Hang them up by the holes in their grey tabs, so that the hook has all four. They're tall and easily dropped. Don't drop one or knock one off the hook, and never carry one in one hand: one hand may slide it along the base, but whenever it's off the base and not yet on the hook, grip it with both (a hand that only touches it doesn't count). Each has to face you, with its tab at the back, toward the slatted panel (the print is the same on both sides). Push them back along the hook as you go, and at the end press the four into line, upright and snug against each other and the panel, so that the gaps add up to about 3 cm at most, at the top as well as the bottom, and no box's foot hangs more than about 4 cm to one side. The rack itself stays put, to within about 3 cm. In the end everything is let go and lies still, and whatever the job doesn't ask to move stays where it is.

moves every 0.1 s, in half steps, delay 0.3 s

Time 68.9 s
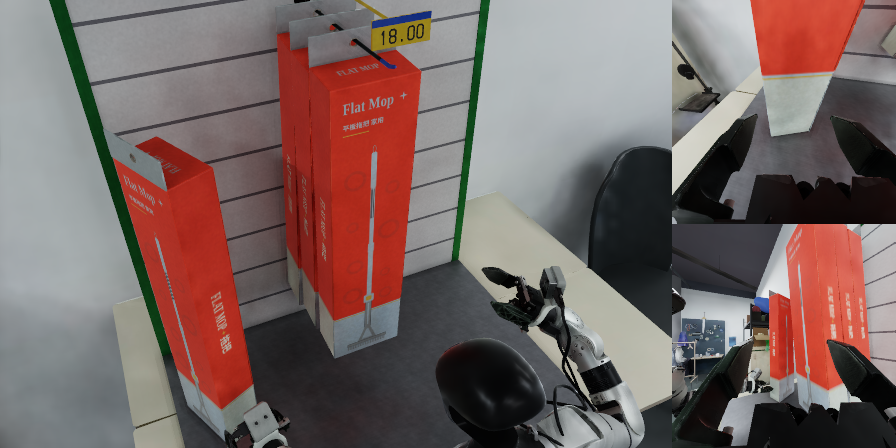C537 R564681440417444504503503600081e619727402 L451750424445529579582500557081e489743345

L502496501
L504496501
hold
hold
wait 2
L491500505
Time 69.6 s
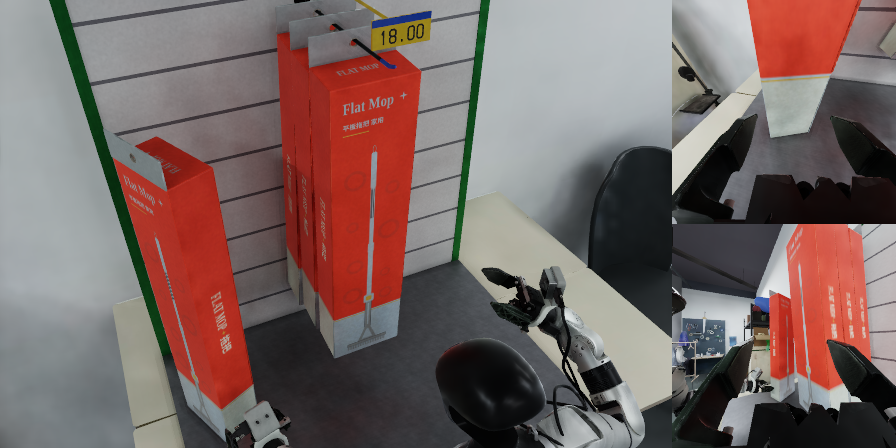C537 R563681440417444503502503600081e619727402 L451749424445528579582501557081e489743345

L484500513
L477502521
L476504523
L479504530
L486504535
L483506532498490499500
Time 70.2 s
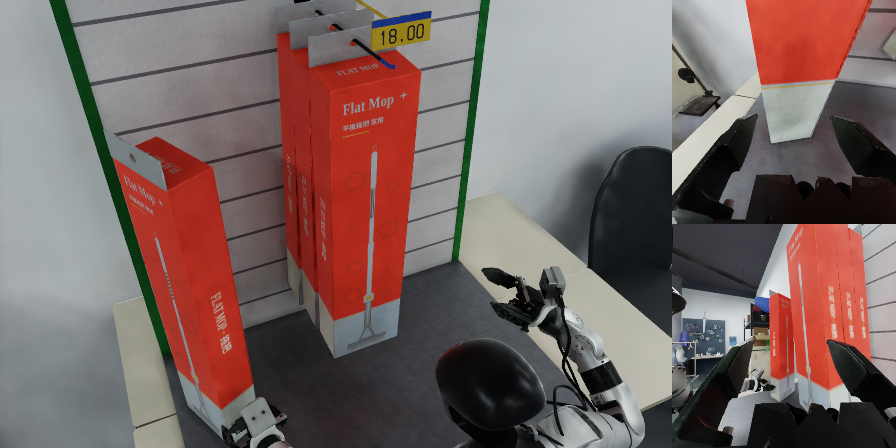C537 R563681440417444503502503600081e619727402 L449749426445528579582501557081e488742348

L480508524498482499500
L471506523499470497500
L464506525498464499500
L474508517498474499500
L487510506496488500500
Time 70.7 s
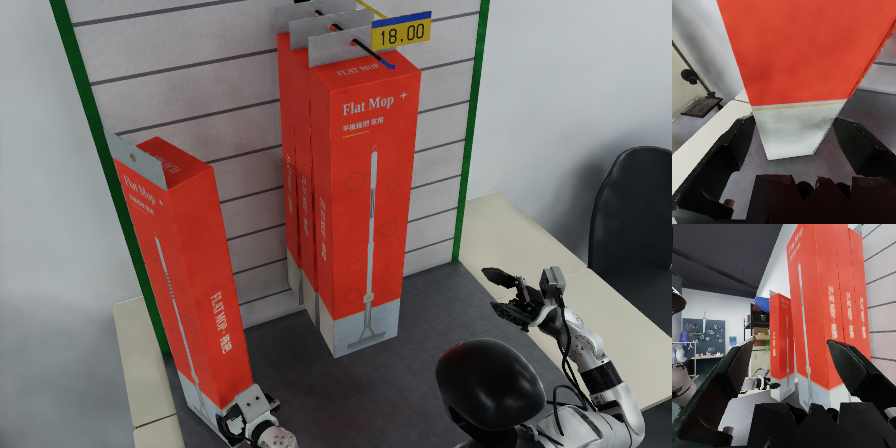C537 R563681440417444503502503600081e619727402 L445748433440527575578501563081e487742356

L497504501
hold
hold
L497502501498500499478
L500500500500500500478
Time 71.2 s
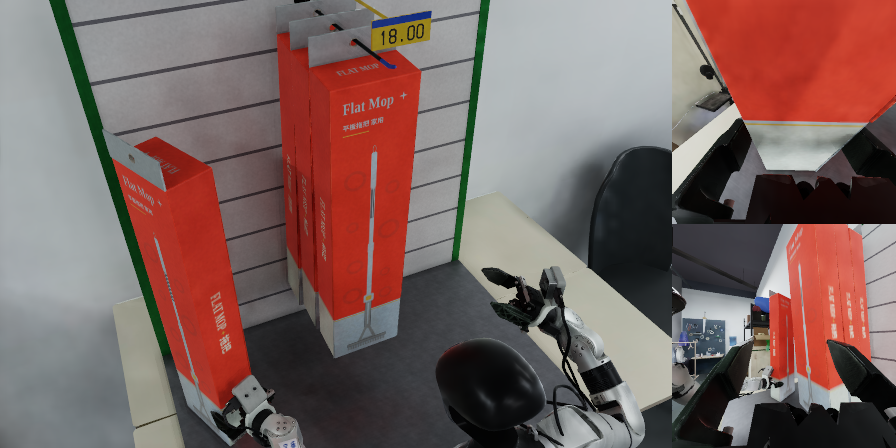C537 R563681440417444503502503600081e619727402 L441749436431528567569501572081e488742363

L498500499500498500482
L498500499500500500483
L498500499500500500484
L500500500500500500485
hold
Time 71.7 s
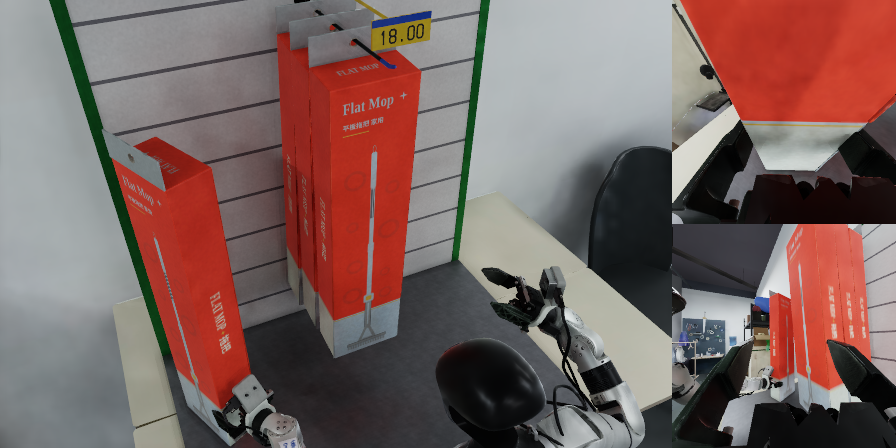C537 R563681440417444503502503600081e619727402 L441749436431528566569501572075e488742363

L509500493500508500490
L520502487500518500490
L544502477501536498490
L562502469499552497490
L577502468499562497490
L584504469500566496490
L589506471500566494490
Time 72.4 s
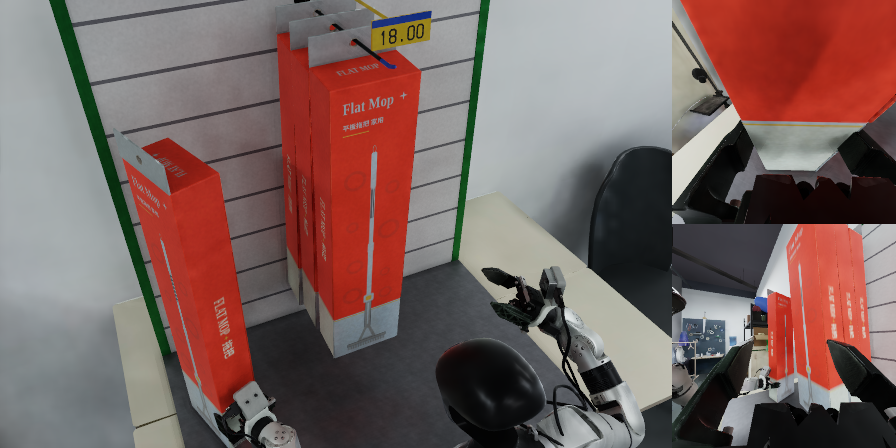C537 R563681440417444503502503600081e619727402 L444749432438527574577502564074e487742356

L590506469500566494490
L592506468500568494490
L593508466499568491490
R496498499502498501500 L597506461499568493490
R492494499501496503500 L600506456499566493490
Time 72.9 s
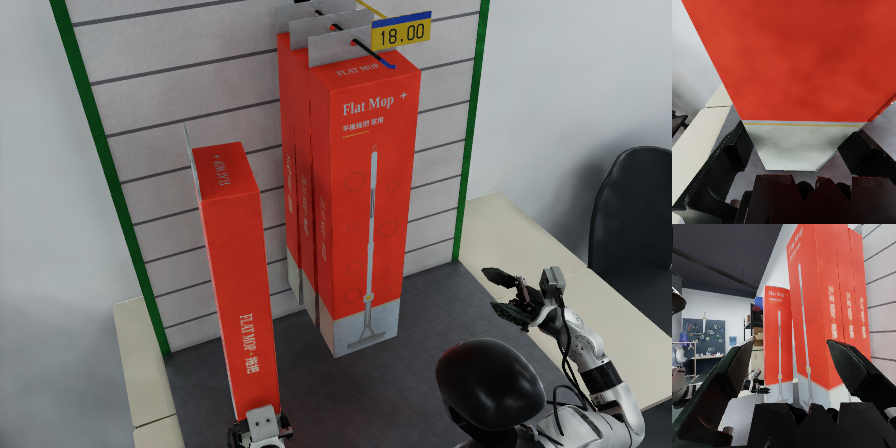C537 R563681440417444503502503600081e619727402 L459749424476527593597504524074e486737339

R484490496500492504500 L604506451498566495490
R479488498499490504500 L607506448497566497490
R476484495498488506500 L608504461497568497490
R476484495497488503500 L607504474497568497490
R474486494497488503500 L604506492495568496490
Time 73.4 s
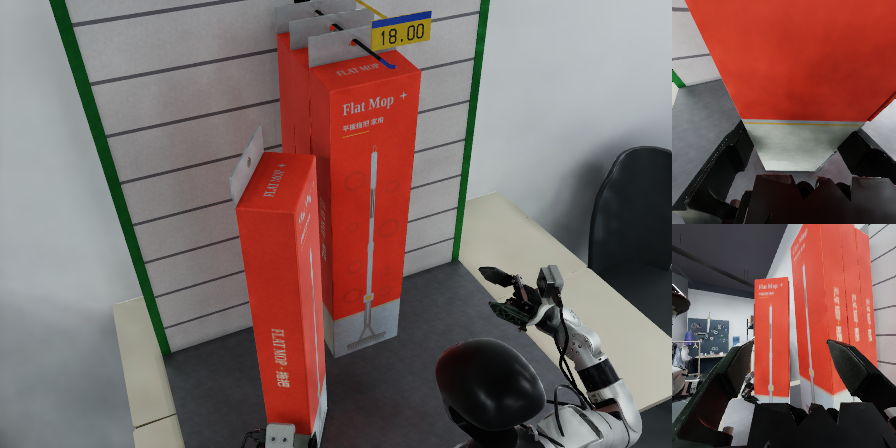C537 R562679439418443499498501600081e618727404 L477749416520526594598503478074e486733332

R474486494497488503500e476506523 L601506501495568496490
R474486496496488505500e473508526 L598506513495568496490
R473488498497488503500 L596508519495566496490
R473492498497490501500 L594510523493562495490
R473490498497490501500 L592512522493560495490
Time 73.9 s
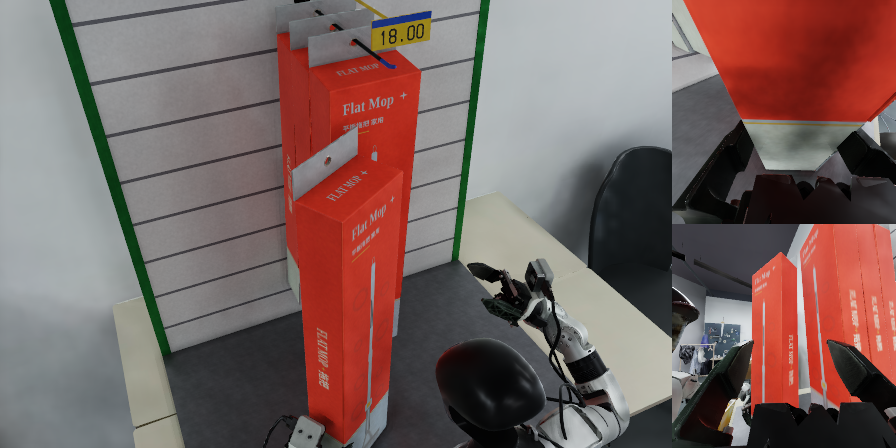C537 R557675437420440491489500599081e615726409 L498749416561528574577503436074e483732338

R479492498497494501500 L571508516495546496490
R485496500496494500500 L551510507495534496490
R491500501 L527508496495520496490
R495498502e487508506 L516506491495512496490
R497498503 L512504487497508497490
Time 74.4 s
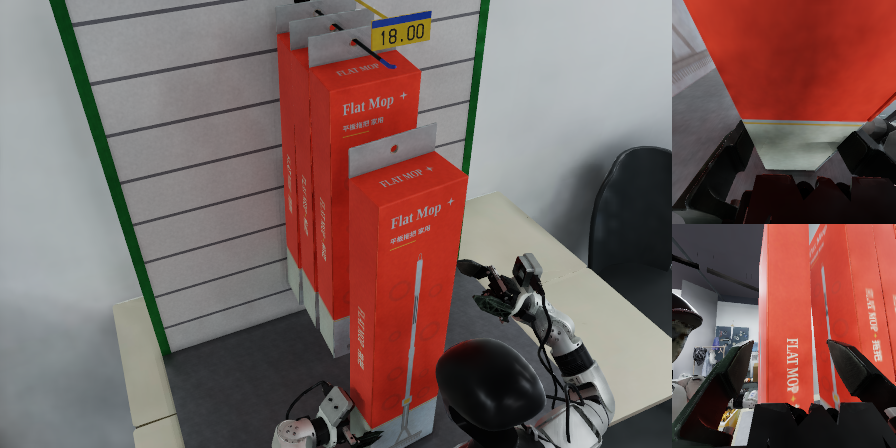C537 R552672436422439486482500598081e611726413 L514748423585528545546503411074e481735356

L511504489497508497490
L512504487497508497490
L511504489497508497490
L511502489497506497490
L508502490497504497490
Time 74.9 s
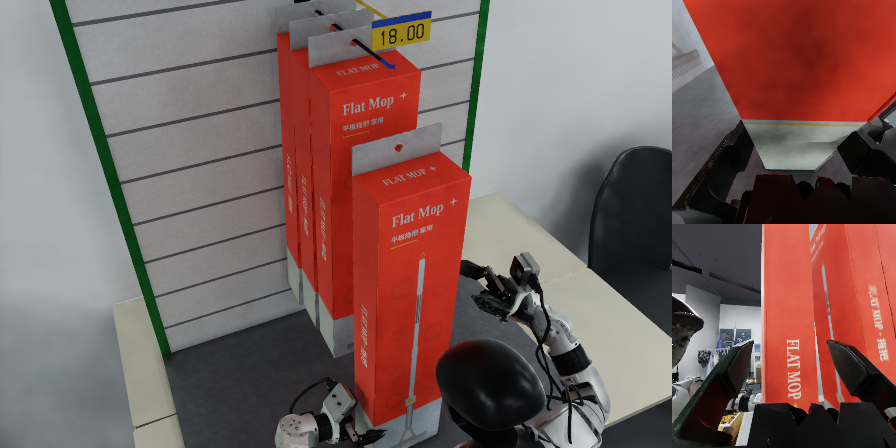C537 R551672435422439485479502598081e609727414 L516749424587528541542502409074e482736359

L504502495
L501502496
L501502496
hold
R486502497500496500500
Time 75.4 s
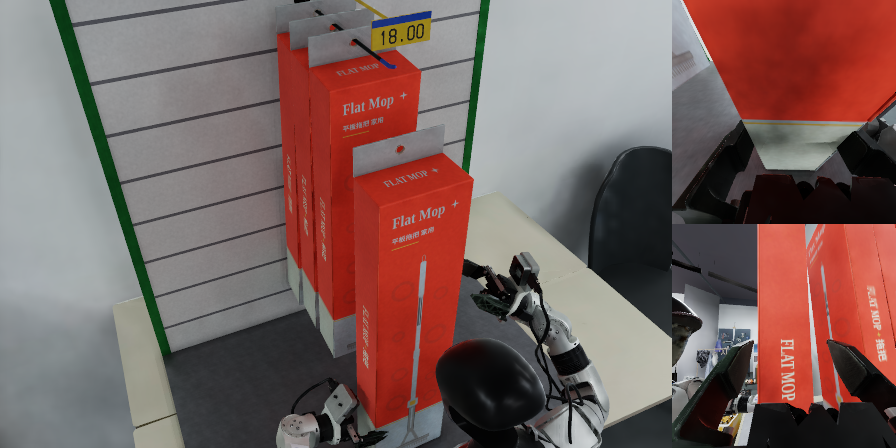C537 R551672436422439486480502598081e609727414 L517749423588527539540502408074e482736359

R475502492500492500500
R466502488500492500500
R466504488
R461504495
R459502501
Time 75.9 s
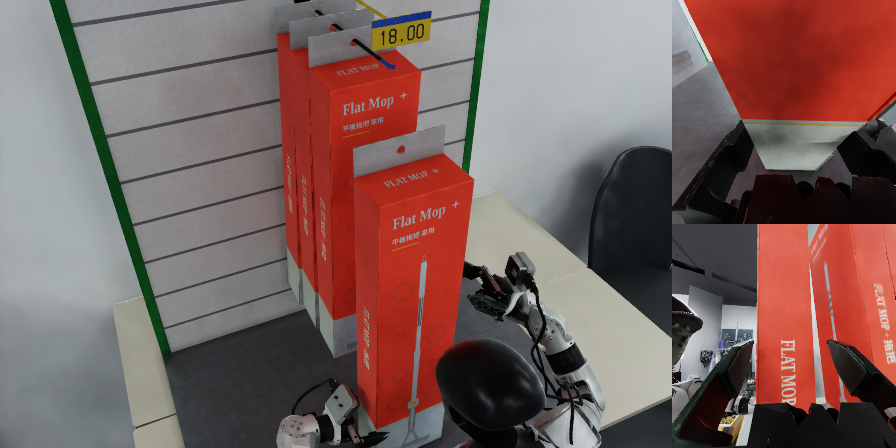C537 R549672435423438483477502597081e607727415 L517749422588527539540502408074e482736359

R462502498500490500500
R470504494499482497500
R467506485499472497500
R462508481499464497500
R474508485499474497500
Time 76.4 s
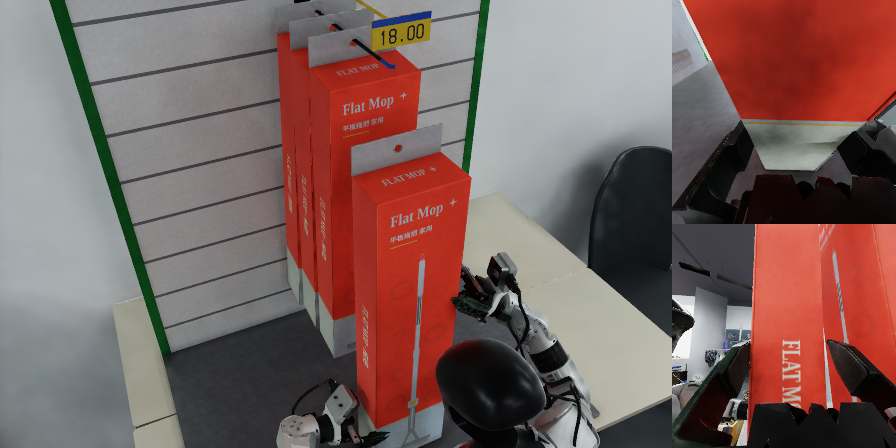C537 R541671433425438479473501596082e602727418 L517749422588527539540501408074e482736359

R486508492499488497500
R495506496
R497504497
R499504497
R499502497
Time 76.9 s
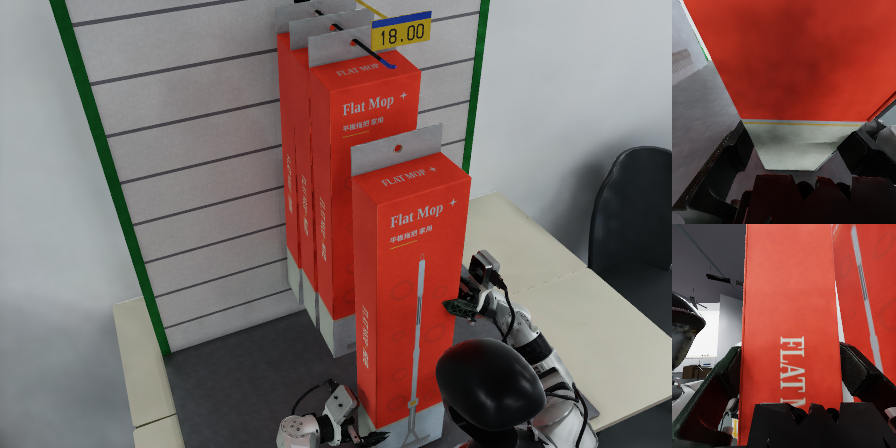C537 R536672431428438468458502591082e596726421 L517749422588526539540501408074e482736359

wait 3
R500500500500498500478
R500500500500498500478
R500500500500500500482
R499500502498500499483
R500500500500500500484
R500500500500500500485
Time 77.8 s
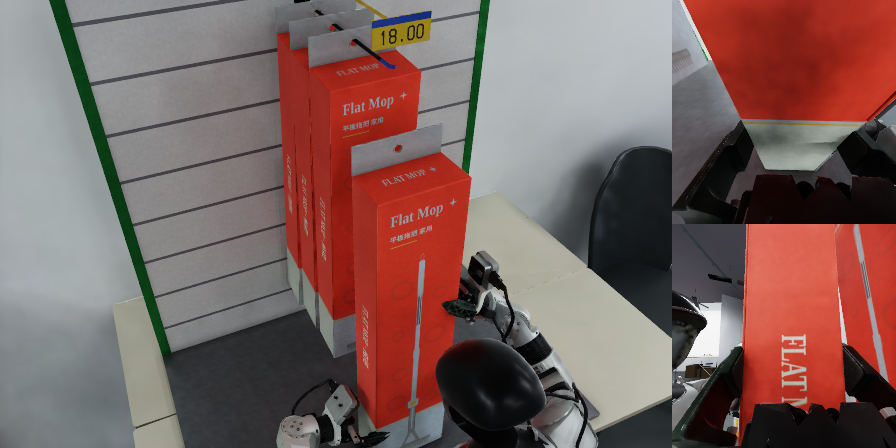C537 R536672431429438467457502590076e596726421 L517749422588526539540501408074e482736359

R501486498 L500486500
R503470497 L502470501
R506440496 L504440500
R514410491502498505490 L506410502506500500490
R520382488504498510490 L503380510513498499490
R521374491504498512490 L504372510512498498490
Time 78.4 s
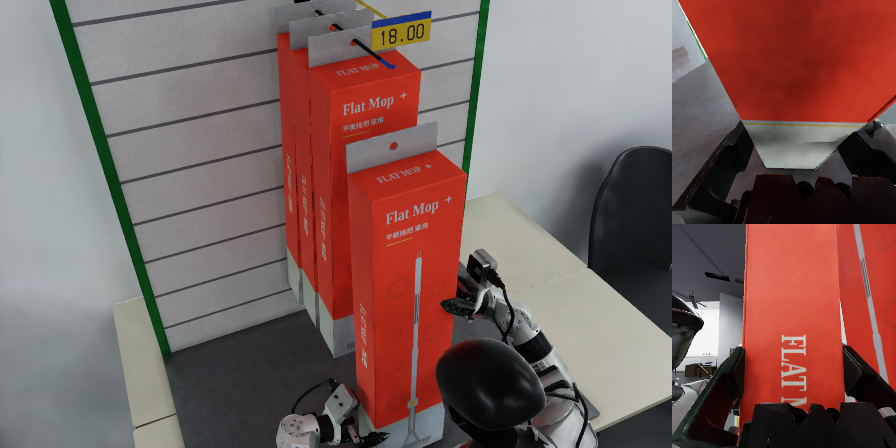C537 R535671431426441469458504591075e596723422 L517748421588529537539498408074e481734359

R518392503500500511490 L504388512508500497490
R516408509498500510490 L500404515508500497490
R512438513499498508490e468462511 L500432517509500495490
R507456514499498508490e468476509 L495452517509498495490
R512472509501498509490 L496468516508498497490
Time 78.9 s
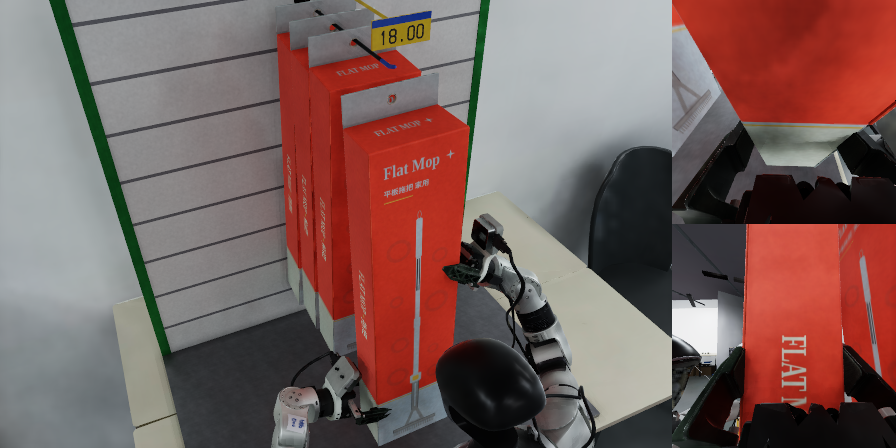C537 R535651431425442468458503591075e593710427 L518729422588530537539499408074e476726361

R513480501501500509490 L498474510508500497490
R513482499501500509490 L500478506508500497490
R512484498501500509490 L500480506508500497490
R513484501501500509490 L500480506508500497490
R513484499501500509490 L500480506508500497490
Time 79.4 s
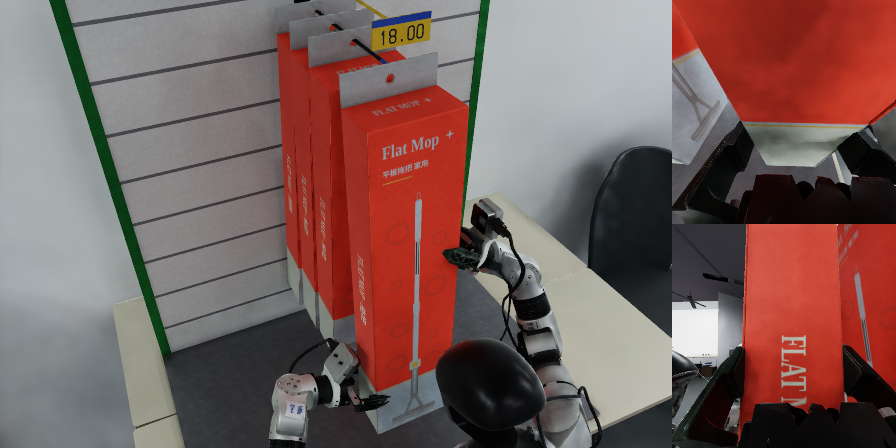C537 R534646433426441467458503591075e589706429 L517724424588530537539499408074e475723364

R512486498501500507490 L500482504508498497490
R510488497501498507490 L500484504508498497490
R507488499 L500486504508498497490
R505492498 L501490503
R503494499 L501494503
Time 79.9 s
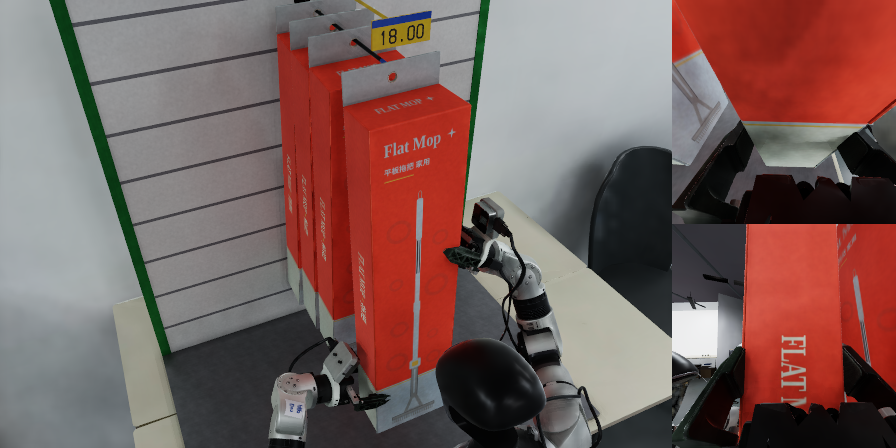C537 R535646433426440468458503591075e589706429 L517723424588529537539499408074e476723365

hold
hold
hold
hold
R504500501 L504500501
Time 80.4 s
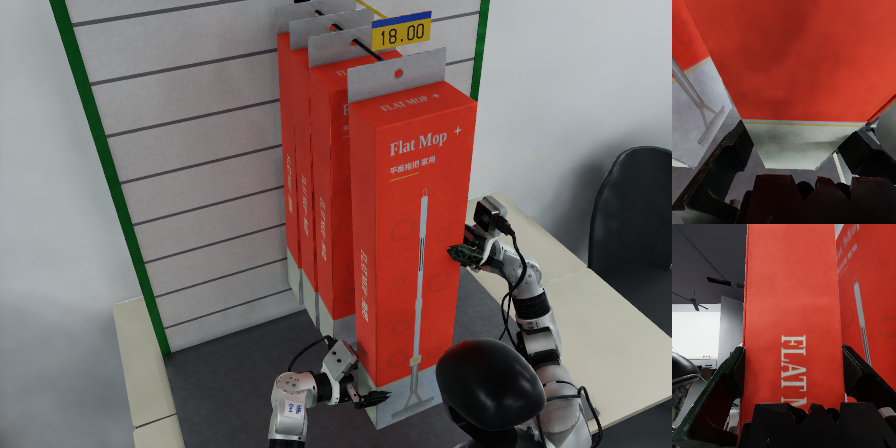C537 R536644433428439467457501590075e589706429 L517722424588527539540501408075e476723365

R507500505 L507498503
R504500510 L505498509
R498500516 L501500513
R492504520 L495504517
R487506521 L493508517
R484508524 L490508520
R483508527 L488508523
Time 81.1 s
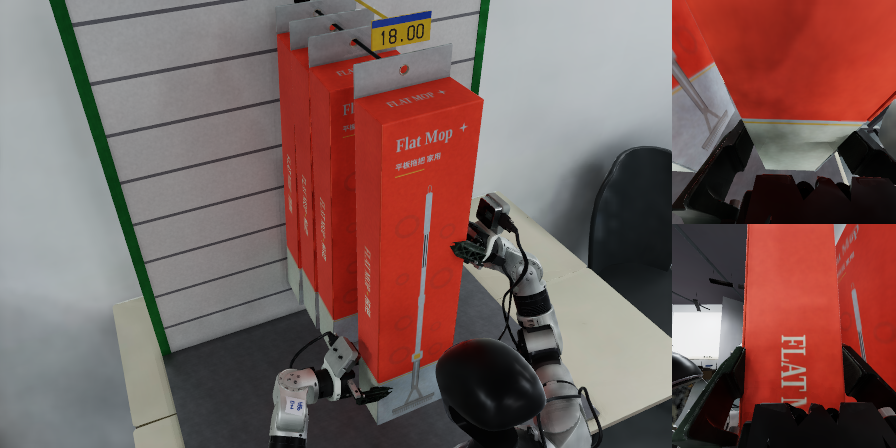C537 R537643434429438466457500590075e589704429 L518720426588526539540502408075e476723366

R480508533 L486508529
R479510537 L486510531495502502490
R476510544496502494490 L485512533493502501490
R471514551495504491490 L483516532489502500490
R471520551491504490490 L486522525486504499490
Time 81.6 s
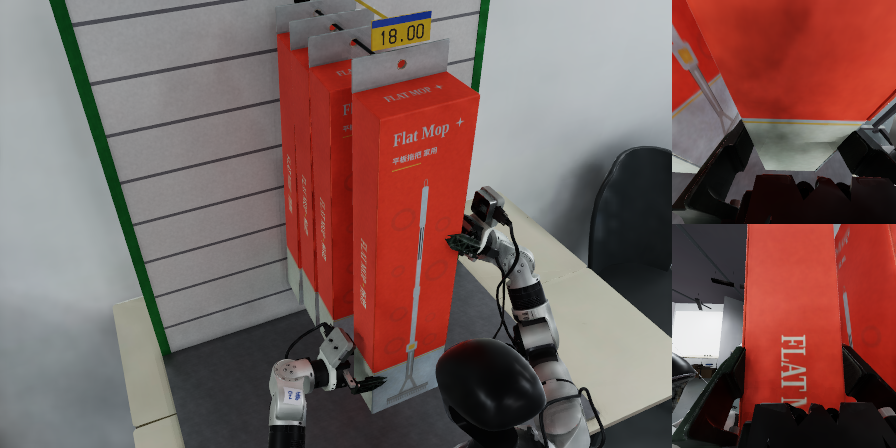C537 R536642438431437464456497590075e586701429 L515719432588525541541505409074e477722371

R471524551489504489490 L488526519483504500490
R473526545488506487490 L494530509483504500490
R475528542486508486490 L497532501482502501490
R477528536486510486490 L500532494482504501490e496492499
R476528533484510485490 L501532492480504501490e497492497
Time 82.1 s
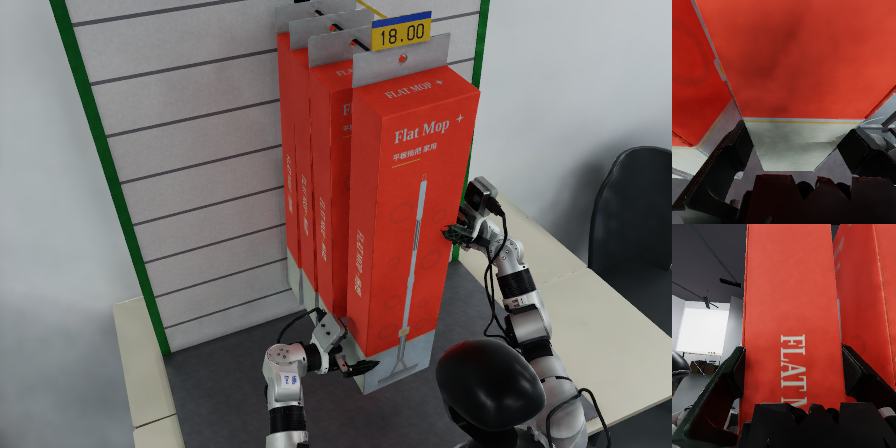C537 R534641442434437459453492588075e582694429 L512718440588524542541509409075e479720378

R478526534484510485490 L502530490481504499490
R478526534484510485490 L504530491481502499490
R478526534485510483490 L503530488481502499490
R478524532484510485490 L502526490483502500490
R477524532484512485490 L501524492486502499490
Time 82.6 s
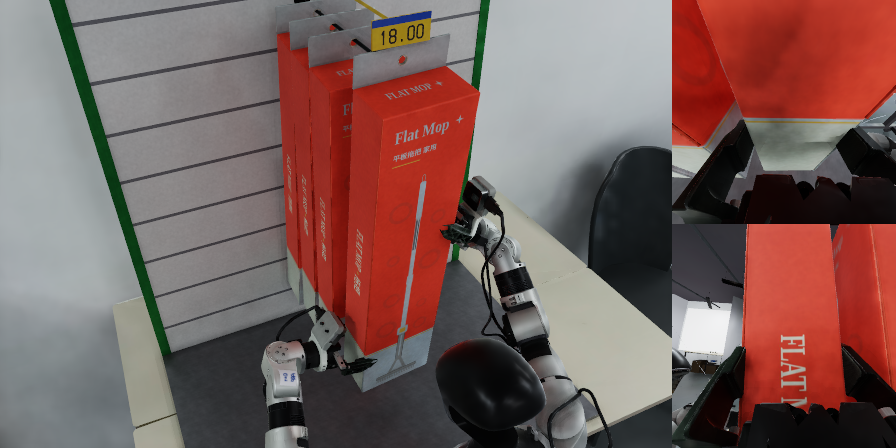C537 R534641443435437458452491588075e581693428 L512718441587525542541510409074e479718379

R477524532486512486490 L501522492486502499490
R478522534486512486490 L500520494487502499490
R478520534486512486490 L500518496490500498490
R478520534486512486490 L500516496490500498490
R478520532486512486490 L500516496492500499490
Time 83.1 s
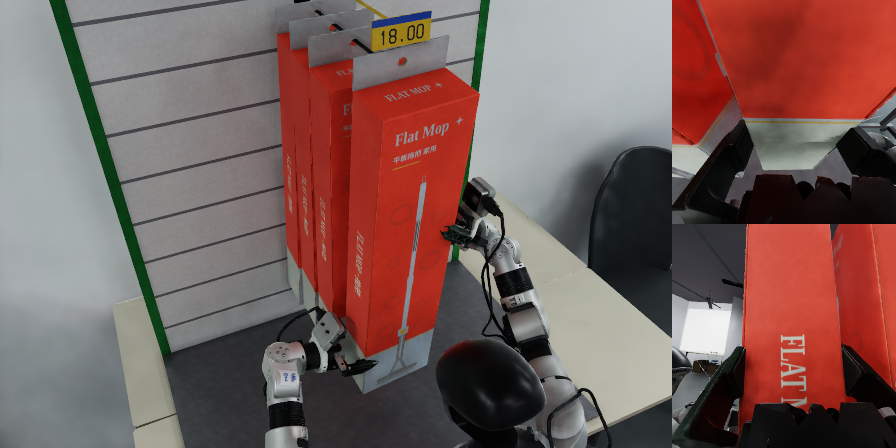C537 R534642443435437458452491587075e581694428 L512719441588525541540508409075e479718379

R478520532486512486490 L500516496492500499490
R478520532486512486490 L500516496492500499490
R478520532486512486490 L500516496492500499490
R477520532486512486490 L500516496492500499490
R478520532486512486490 L500516496492500499490
R478520532486512486490 L500516496492500499490
R478520532486512486490 L500516496491500501490
R478520532486512486490 L500516496491500501490
R500500500500500500490 L500500500500500500490
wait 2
R499500504
R498500506
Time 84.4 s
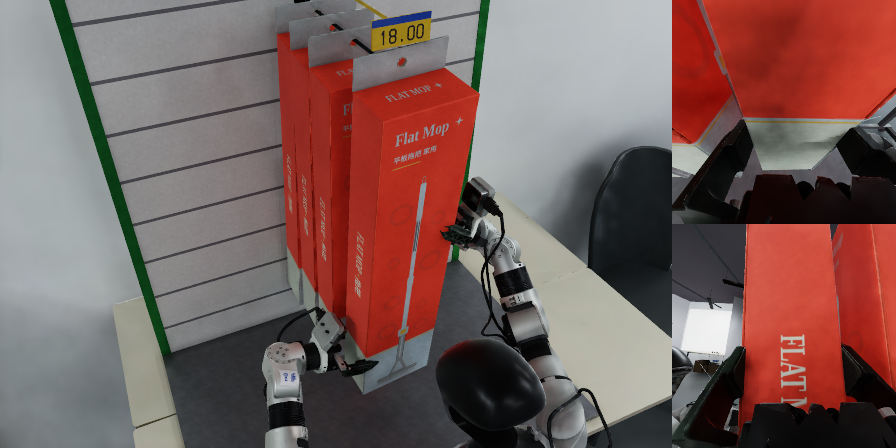C537 R534642443435437458451492587075e581693428 L512719441588525540540507409075e479718379

R498500506
R503502486493506495490 L512502470498500499490
R512504466488510491490 L524504439496500500490
R514504449488512487490 L534502421
R514496443490514487490 L532494425499500502490
R510494454494512493490 L523488449506498502490
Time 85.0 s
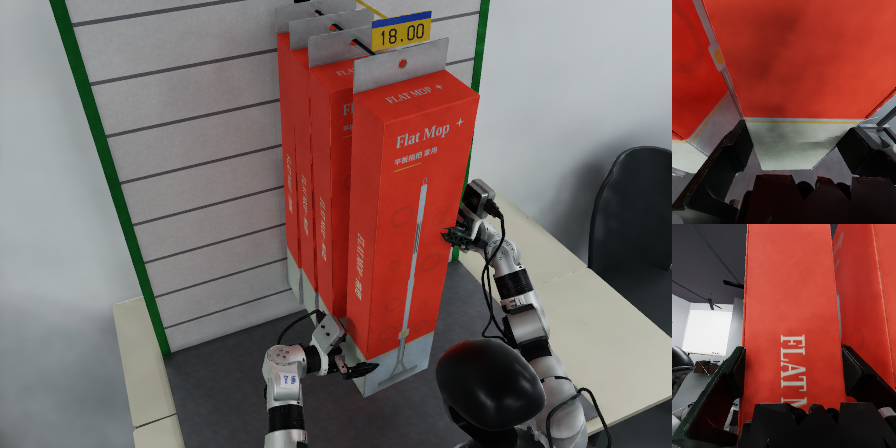C537 R535643442435437459451493587075e582696429 L513720438588526540540504408075e478719376

R509494467496510499490 L510486470509496504490
R509490484499508502490 L500482496514492503490
R507488492501506503490 L494478510516490504490
R509488499502504505490 L493478519518490503490
R508488501502504505490 L490478520518490503490
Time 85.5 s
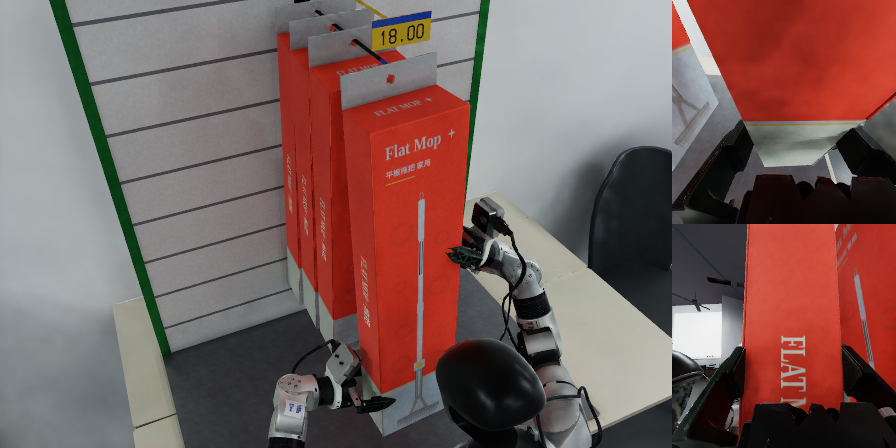C537 R535646433427441467456504590075e589706429 L519724422590528532535494407075e475721364

R508488501502504505490 L490478520517490505490
R508488501502504505490 L489478522517490505490
R507490503502504505490 L490480520516490504490
R505494504 L492484514512492503490
R500500506 L494490510508494501490
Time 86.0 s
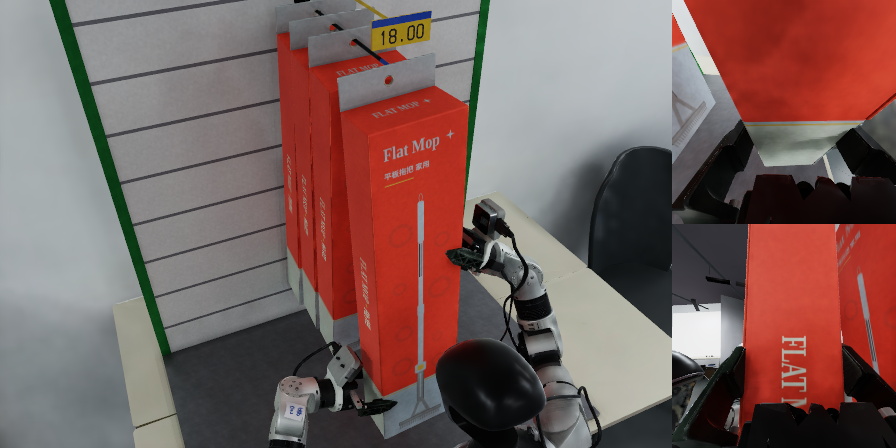C537 R535646432427441467456504590075e589706429 L519724421590528532535495407075e475721363

R497502507 L495494507504496501490
R495504507 L496496505
R495506507 L497498503
R495506507 L497498503
R496506505
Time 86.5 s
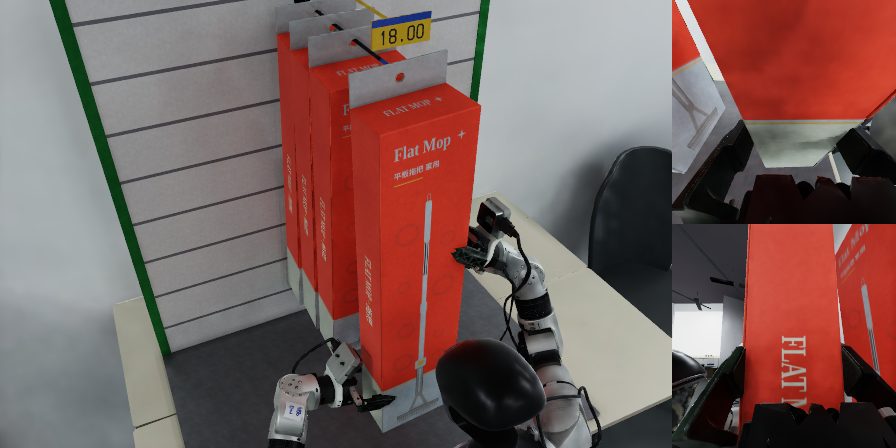C537 R537644431429439465456500590075e589706429 L519721422589527536538500407075e474721363

R497504503
R497504501
R497504501
R498504499
R498504499
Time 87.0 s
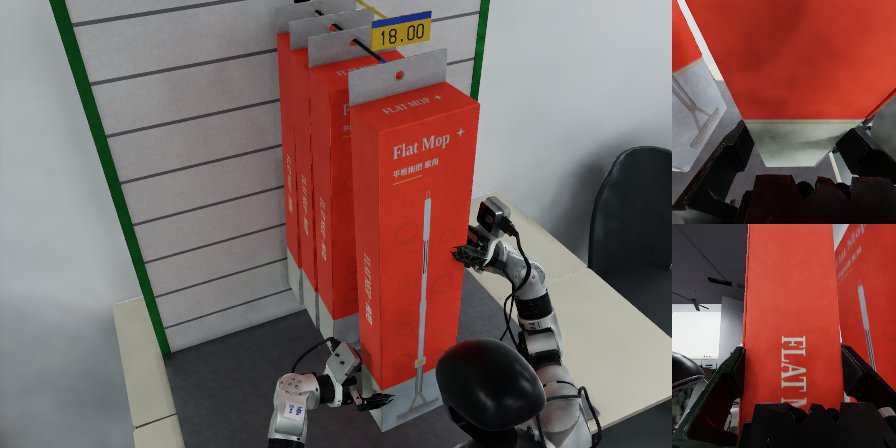C537 R537644431428439467457501590075e590706429 L519721423589527537538500408074e474721363

R503504503 L507500503
R509504506 L512500507
R506504511 L510500513
R499504514 L501502518
R488504523 L494502526
R482504529 L490502530
R482504529 L490502530
R483506527 L489504528
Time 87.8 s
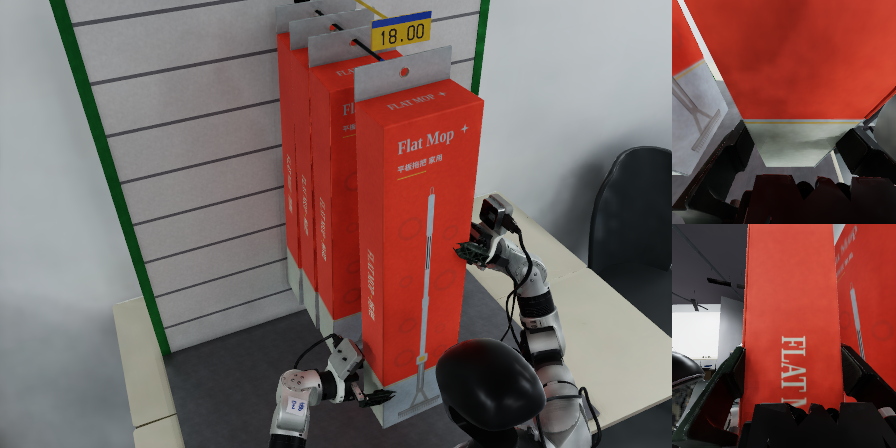C537 R538644434428439467458501591075e590705429 L519721425589528537538501408074e475721365

R480508533 L491504529
R477508540495500496490 L488506530
R478510545495500496490 L488506534
R477508547494500498490 L487504533
R477508547493502497490 L491504529495504496490
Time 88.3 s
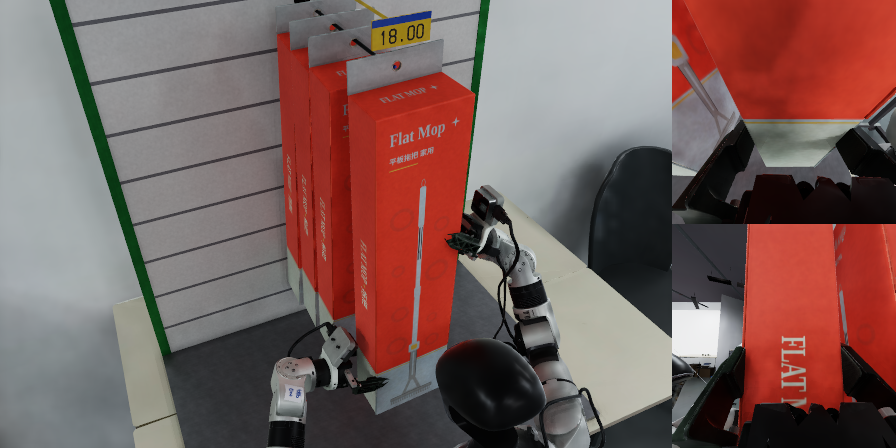C537 R535643439429439466457499590075e587700429 L516721432588528538539503408074e476720371

R478508543491504496490 L494504519493504495490
R483510538490506494490 L501508507491506494490
R484512535490508494490 L504510500491506494490
R486510529488508493490 L509510493490508494490
R487510527488508493490 L513510490489508496490
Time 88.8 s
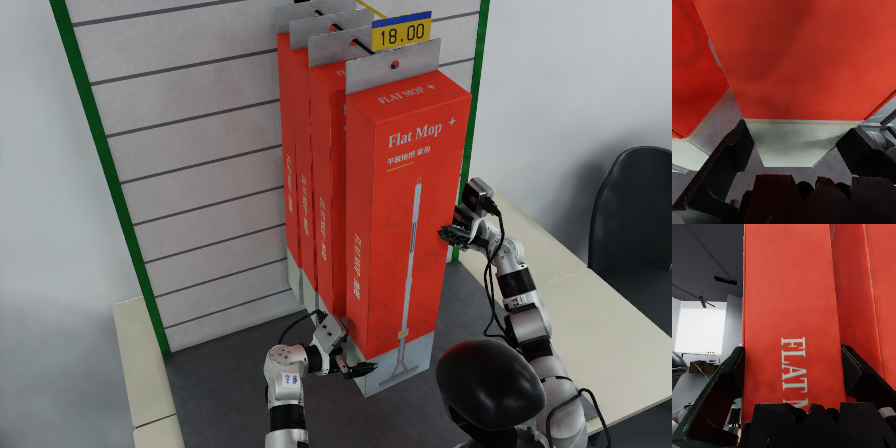C537 R533643444431439461454496589075e582694428 L512721441586528542542506409074e479719378

R490508526488508493490 L513510488489508496490
R490508526488508493490 L513510488489508496490
R490508524488510493490 L513510488489508496490
R490508524488510493490 L514508486489508496490
R491506522490508494490 L513506488491508496490
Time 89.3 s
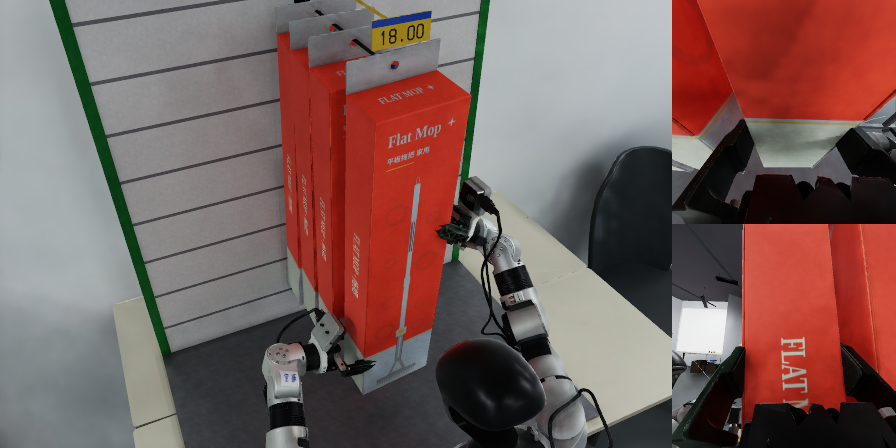C537 R533644445431439460453495588075e581692428 L511721442586527543543507410074e479719379

L504496500
L504498500
L503498499
L503496499
hold
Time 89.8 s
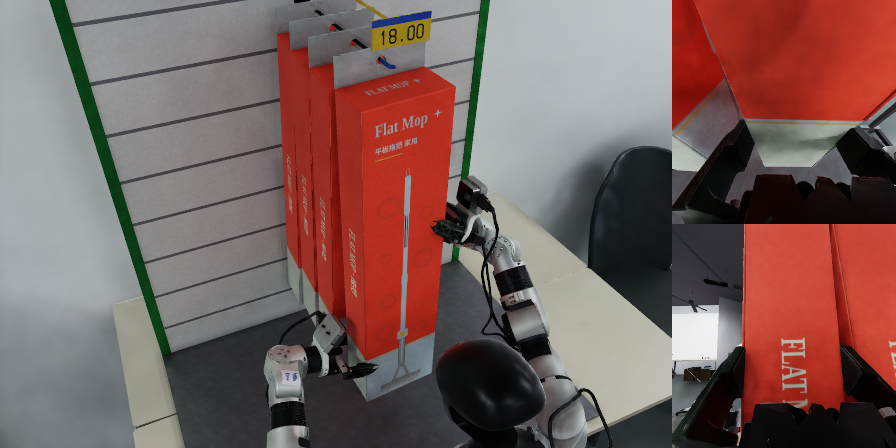C537 R531645449428439468457503590075e581692428 L512723441588528539540499409074e480719379

hold
hold
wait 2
R498500499500500500514 L501498498502502501514
R498500499500500500508 L500498500502502501509
R499502497500498500506 L500498500500500500506
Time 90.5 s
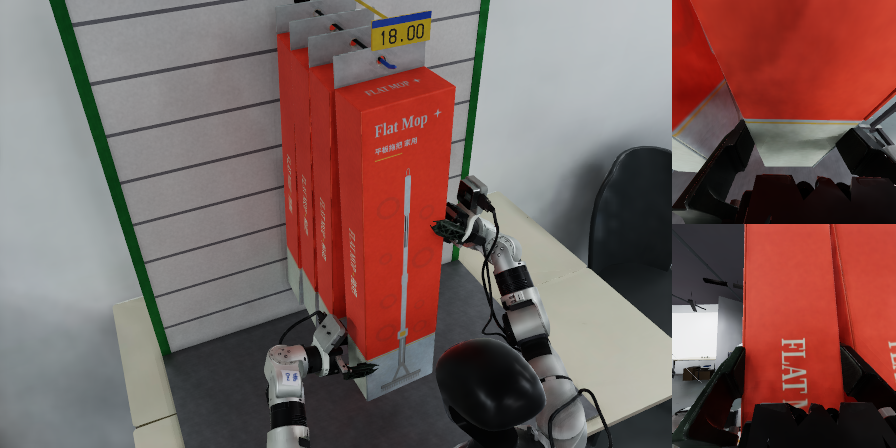C537 R531645449428439468457503590075e581692428 L513723441588528539540500408074e480719379

R492506493498494499500 L496502505496496499500
R493506491499494497500 L496504505494494498500
R495506491499494497500 L497506503496496499500
R511518500499502497500 L475498499496488499500
R527528509500510500500 L452490491498482499500
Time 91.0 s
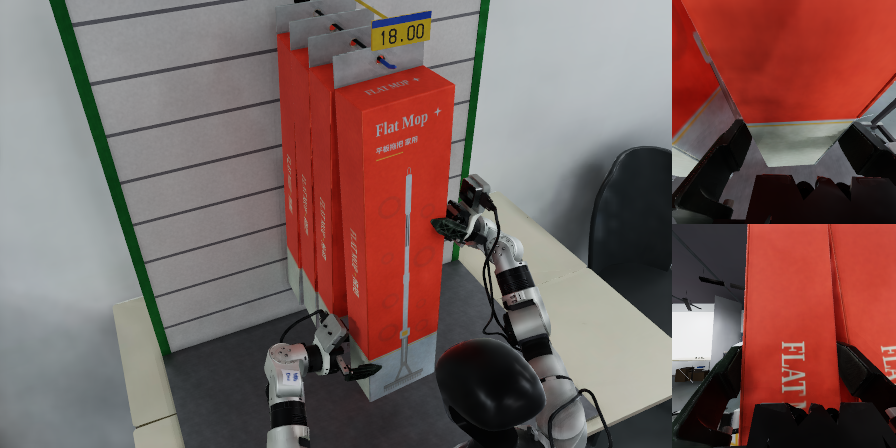C537 R532644450427438470460502592082e582693428 L513722440589527537538503407081e479719379

R552540514502520501500 L416480488498470499500
R566544518503524503500 L399472488501464498500
R562524490505530504500 L423454476501460498500
R547496458507532505500 L457442461501458496500
R529478449510520506500 L493450469503474499500
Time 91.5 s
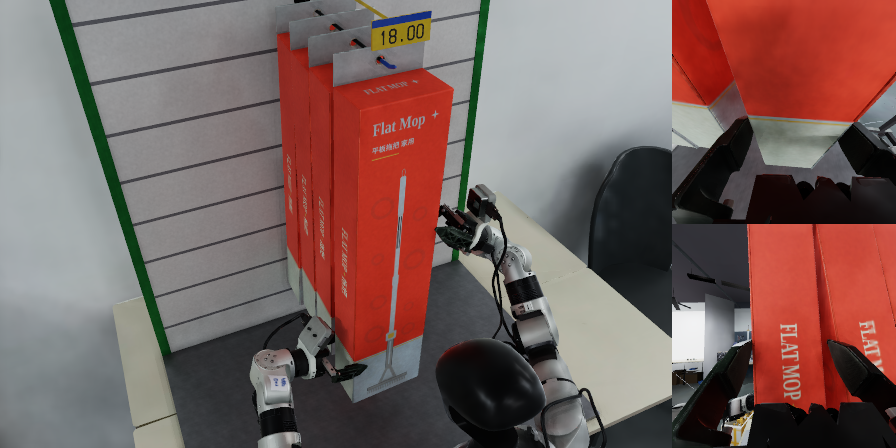C537 R537652454423440477468505594082e587700429 L503720439583529548550501413081e477717374

R516476465509508506500 L512462487508492497500
R508484490504502506500 L510468502512502498500
R507494499 L502472501512502498500
R507494499 L501476503511502500500
R505496498 L499478502509500499500
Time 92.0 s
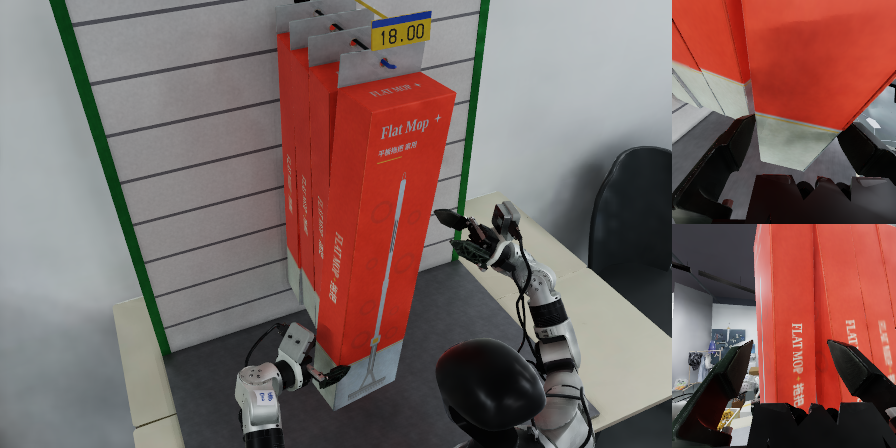C537 R543654449421440488483503599082e597711426 L495715434571531563567497426082e473714364

R504498501
L496510500
L496510500
L497508501
L498506499
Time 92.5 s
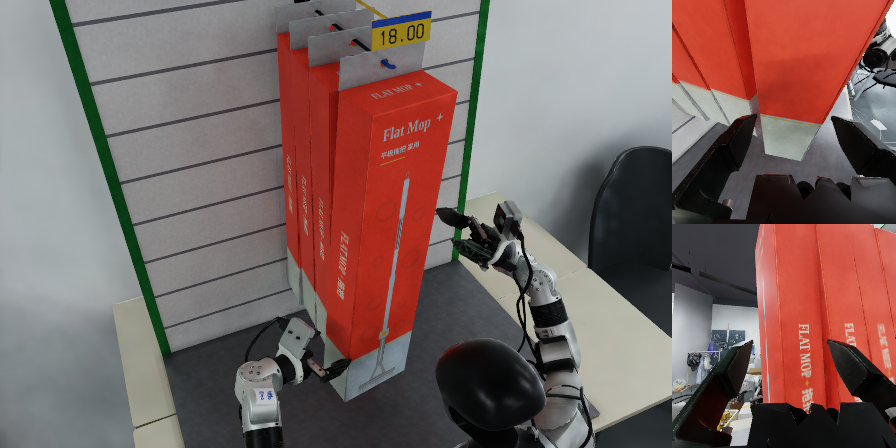C537 R544653449422439488484502599082e597711426 L496711434572527564566502425082e473714364

L500506500
L500504500
hold
hold
hold
